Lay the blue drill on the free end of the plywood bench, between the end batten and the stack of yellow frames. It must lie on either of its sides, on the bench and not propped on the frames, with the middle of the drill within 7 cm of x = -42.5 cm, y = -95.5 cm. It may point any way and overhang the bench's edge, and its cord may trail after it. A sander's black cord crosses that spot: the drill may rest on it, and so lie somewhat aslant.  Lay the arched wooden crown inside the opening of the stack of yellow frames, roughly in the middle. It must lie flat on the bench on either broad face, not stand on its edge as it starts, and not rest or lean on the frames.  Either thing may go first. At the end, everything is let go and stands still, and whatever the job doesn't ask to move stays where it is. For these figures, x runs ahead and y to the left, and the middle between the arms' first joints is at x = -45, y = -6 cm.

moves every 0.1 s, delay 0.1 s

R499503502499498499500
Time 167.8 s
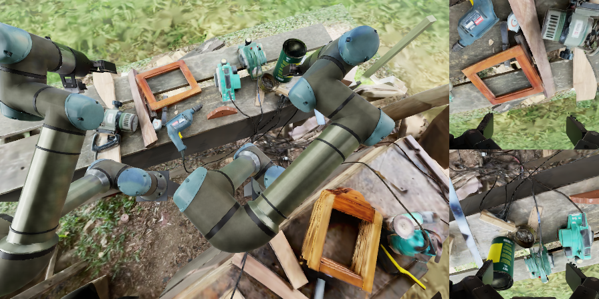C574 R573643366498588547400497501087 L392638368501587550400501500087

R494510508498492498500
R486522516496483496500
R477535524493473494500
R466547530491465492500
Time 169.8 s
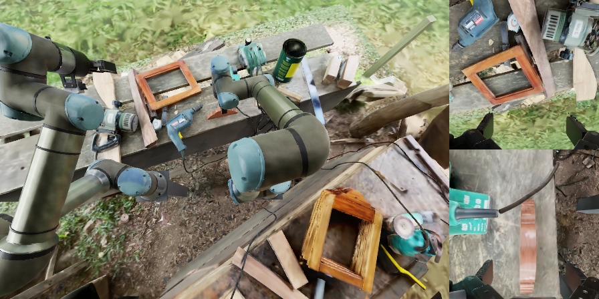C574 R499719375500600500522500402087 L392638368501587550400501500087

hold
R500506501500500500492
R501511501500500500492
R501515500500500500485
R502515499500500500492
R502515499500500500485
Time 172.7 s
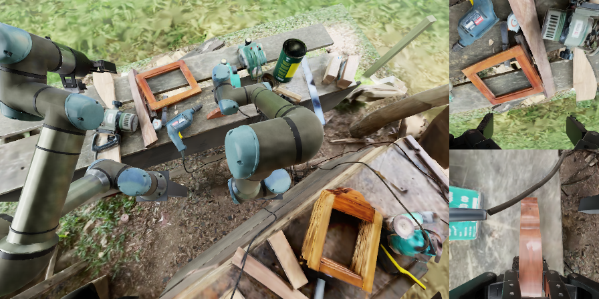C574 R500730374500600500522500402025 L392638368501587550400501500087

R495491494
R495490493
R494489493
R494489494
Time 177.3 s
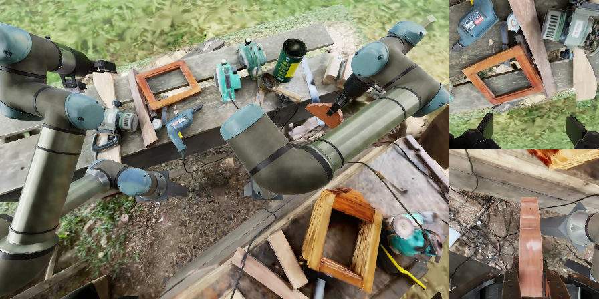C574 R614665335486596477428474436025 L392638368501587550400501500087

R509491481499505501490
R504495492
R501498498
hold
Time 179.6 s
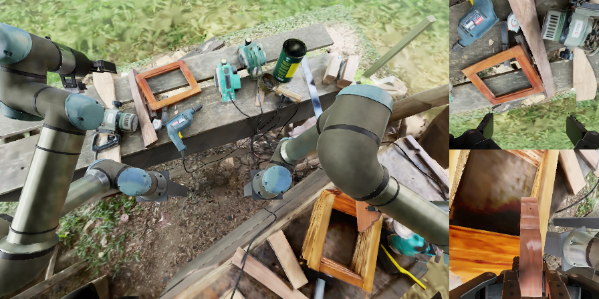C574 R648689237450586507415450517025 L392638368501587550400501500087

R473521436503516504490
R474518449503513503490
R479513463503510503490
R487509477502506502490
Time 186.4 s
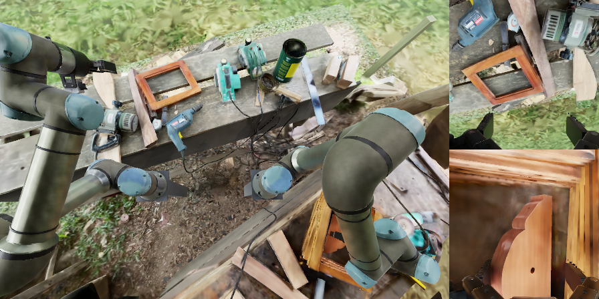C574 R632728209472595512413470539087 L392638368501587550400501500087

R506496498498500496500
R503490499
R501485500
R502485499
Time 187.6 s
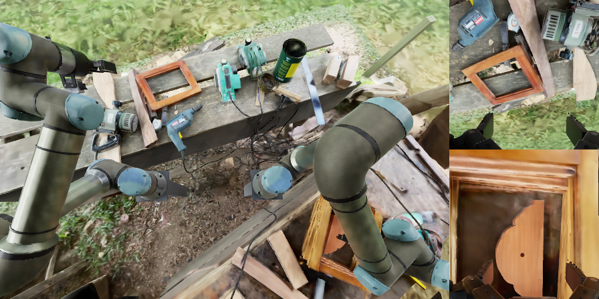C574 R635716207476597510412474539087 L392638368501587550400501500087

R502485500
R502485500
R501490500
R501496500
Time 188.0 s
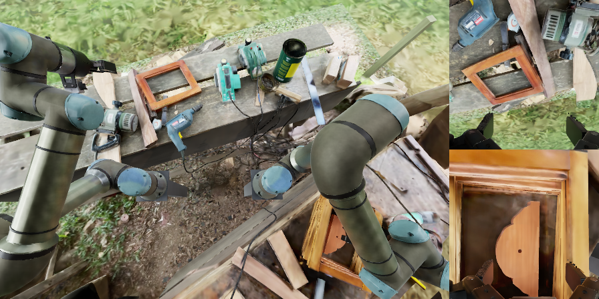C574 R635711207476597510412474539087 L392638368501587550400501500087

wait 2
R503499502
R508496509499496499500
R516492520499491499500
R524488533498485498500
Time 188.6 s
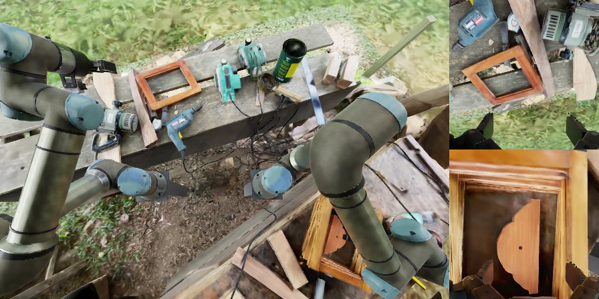C574 R637709209477597509411475537087 L392638368501587550400501500087

R530485544498481498500
R533481555497476497500
R534478566497473496500
R532475578497470496500
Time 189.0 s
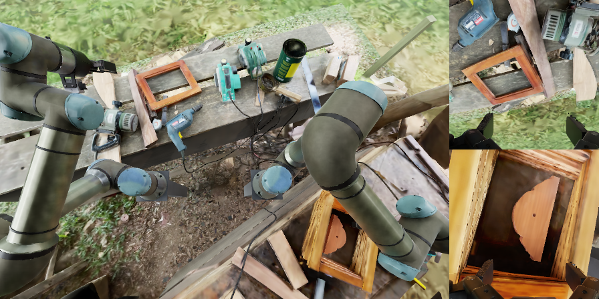C574 R648704226478598501403478514087 L392638368501587550400501500087

R528473587497467495500
R520471595497464495500
R511470601497463494500
R501469605498462494500
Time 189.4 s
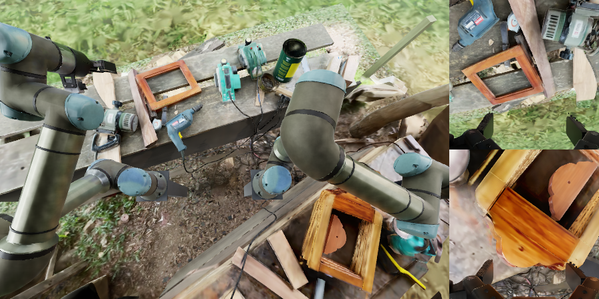C574 R657695253485598491404483479087 L392638368501587550400501500087

R490468606498462494500
R478468605498461493500
R467468601499462493500
R458469595500462493500
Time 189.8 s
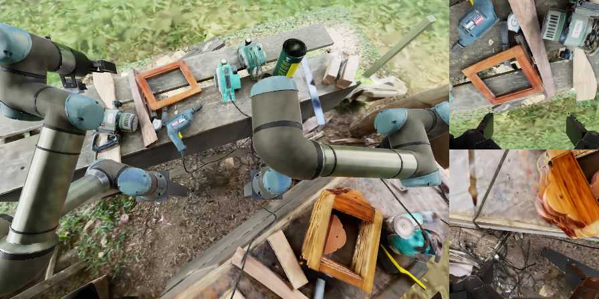C574 R655684292499599484423489437087 L392638368501587550400501500087

R451471586500463494500
R445472577500465494500
R443474566500468495500
R443476556501471495500
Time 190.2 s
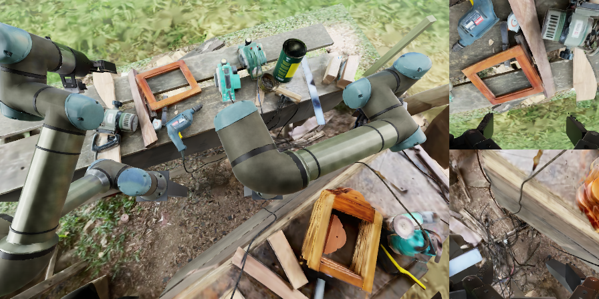C574 R636672328516598488465494407087 L392638368501587550400501500087

R446480546501474496500
R451482536501478496500
R459486526501482497500
R470489517501487497500
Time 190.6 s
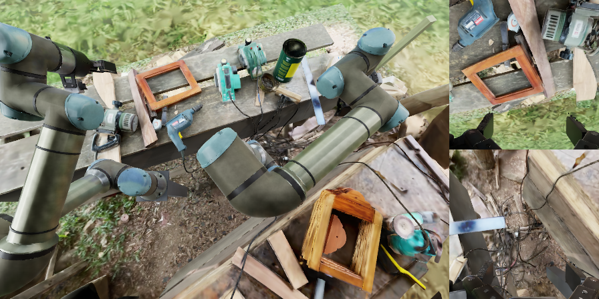C574 R619666343523597494493496400087 L392638368501587550400501500087

R481494510501492499500
R492498504500496500500
R498500501
hold
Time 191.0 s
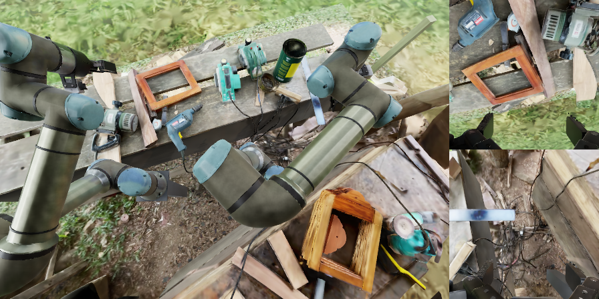C574 R611663348525597498506497400087 L392638368501587550400501500087

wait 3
R499500503
R495503509501497499500
R490507519501493498500
R483513529501488498500
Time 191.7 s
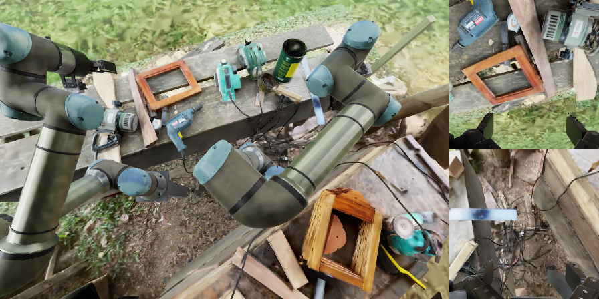C574 R609663350526597500508497400087 L392638368501587550400501500087

R476517538500484498500
R467521545501481497500
R456524551502478497500
R444527554502475497500
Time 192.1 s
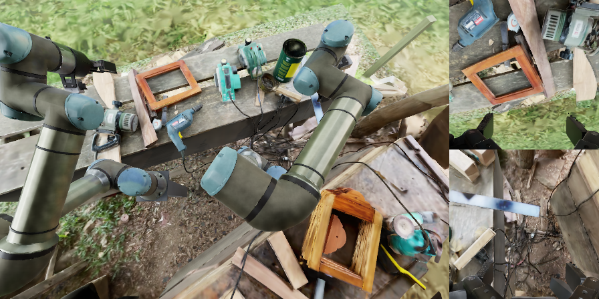C574 R600669364529596507528498404087 L392638368501587550400501500087

R431530554502473497500
R418533552503471496500
R406536546504469496500
R395537537504468496500
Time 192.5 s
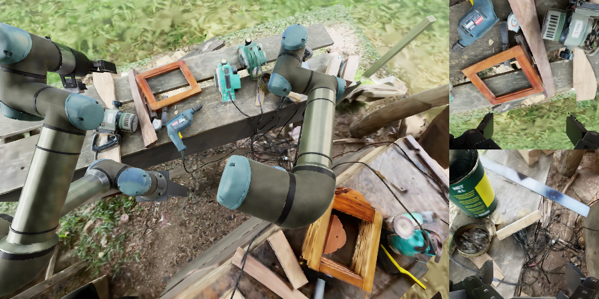C574 R579678382529594518555500416087 L392638368501587550400501500087

R385539526504467497500
R377539513504466497500
R373540498505466498500
R372539482505466498500
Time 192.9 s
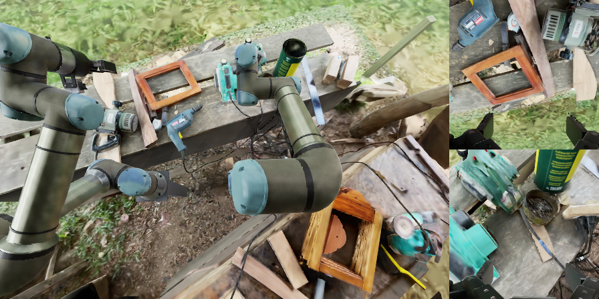C574 R532693394520591536587501451087 L392638368501587550400501500087

R375538467505467498500
R380537454505467498500
R388535442506469499500
R399533433505470500500
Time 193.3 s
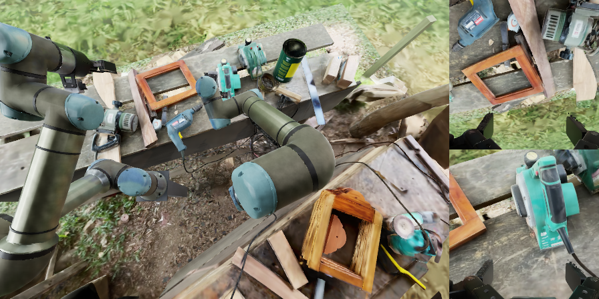C574 R486707382504588548600501491087 L392638368501587550400501500087

R411530427505472500500
R424528426504474500500
R436525426504476500500
R449521431503479501500
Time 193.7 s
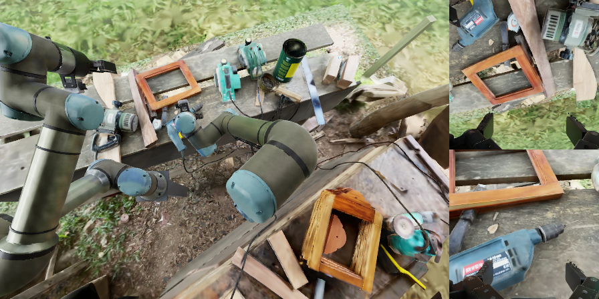C574 R453717356485584552596501526087 L392638368501587550400501500087

R460517438503482501500
R471514448502486501500
R480511461502490500500
R489507477501494500500
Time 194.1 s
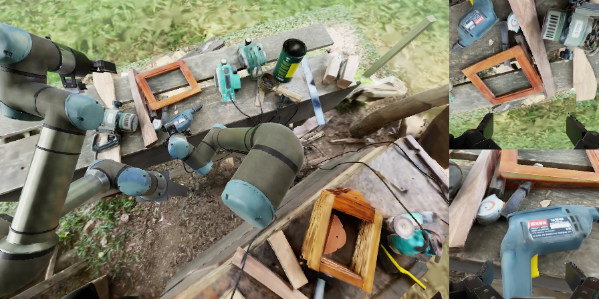C574 R439723335473582550589501546087 L392638368501587550400501500087

R496504490
R500502497
R501502499
hold
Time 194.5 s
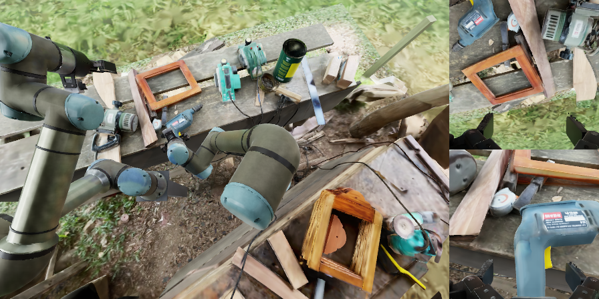C574 R437724331471582550587500550087 L392638368501587550400501500087

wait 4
R500505500
R501510500
R501514500500500500494
R501514501500499500494
R501515501500499500491
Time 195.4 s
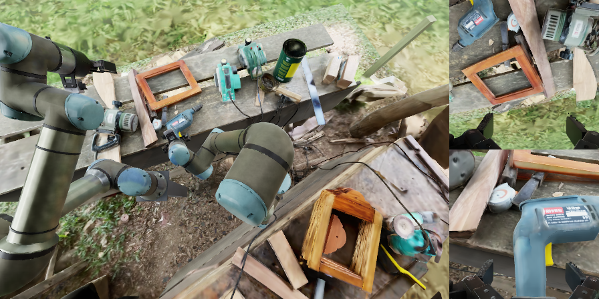C574 R437728331471582550587500550084 L392638368501587550400501500087

R501515501
R501515500500500499495
R501514500
R501514500500500500494
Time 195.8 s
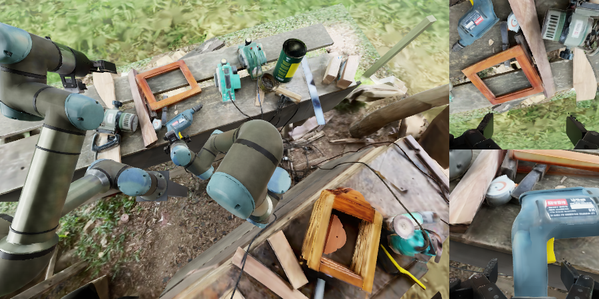C574 R437733331471582549586500551077 L392638368501587550400501500087

R501514500
R501512500500500500495
R501510500
R500507500
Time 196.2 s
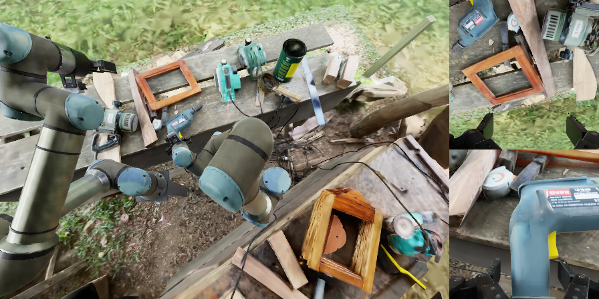C574 R438738331471582549586500551072 L392638368501587550400501500087

R500505500
R500502500500499500460
R500501500500499500460
R500500500500500500460
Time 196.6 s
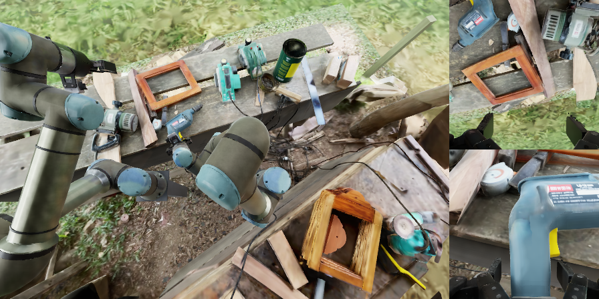C574 R438739331471582549586500551062 L392638368501587550400501500087

R500500500500500500460
R500500500500500500460
R500500500500500500460
R500500500500500500460
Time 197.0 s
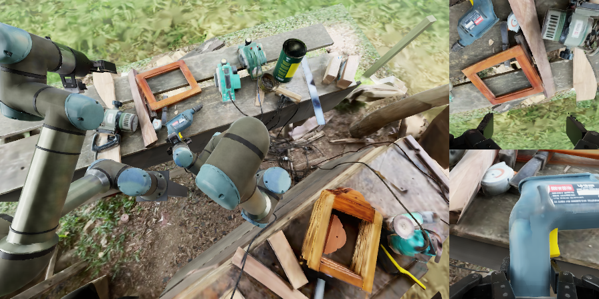C574 R438740331471582549586500551048 L392638368501587550400501500087

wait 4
R500498500499500499490
R500496501497500498490
R500493501494500496490
R499490501492500495490
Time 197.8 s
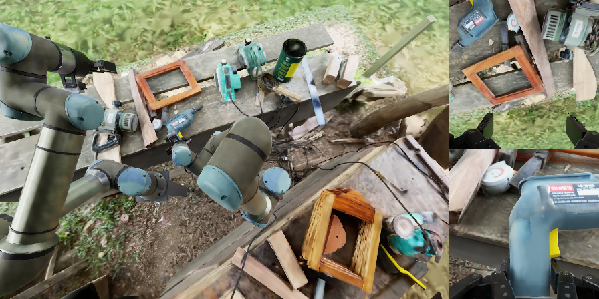C574 R438739331472583548586500551048 L392638368501587550400501500087

R499487502490500494490
R498486502489500494490
R498486503489500494490
R497486504490500494490
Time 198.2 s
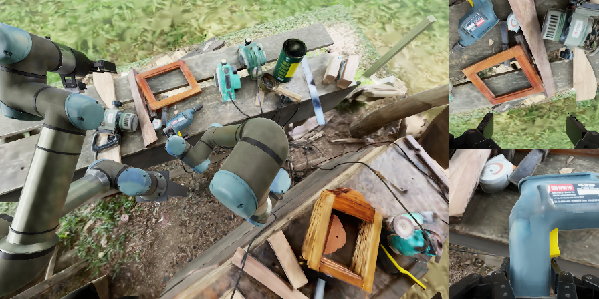C574 R438735331479591535586500551048 L392638368501587550400501500087

R497486504490500494490
R497485505489500494490
R496484505489500494490
R496483506489500494490
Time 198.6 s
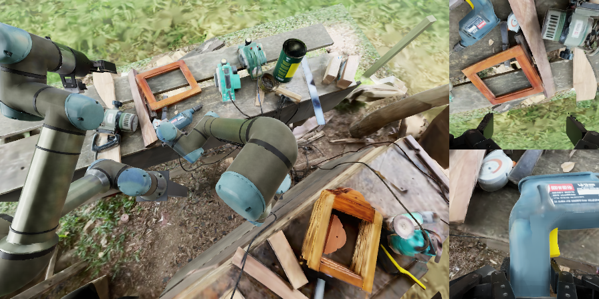C574 R437731333487597522586500551048 L392638368501587550400501500087

R495483506490500494490
R496483507490500494490
R495484507490500494490
R495485508489500493490
